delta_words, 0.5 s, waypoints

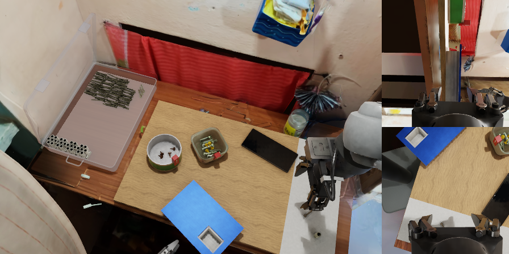R 260 728 250, -9 100 2, -1 -2 100, 79. L -40 845 145, 71 0 70, 0 -100 0, 53. Camera 896, 0 86 51, 100 0 0

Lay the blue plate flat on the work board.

R left 50 down 33 near 5 ccw 40 tipright 4 open 1 L right 0 tipaway 0 open 1
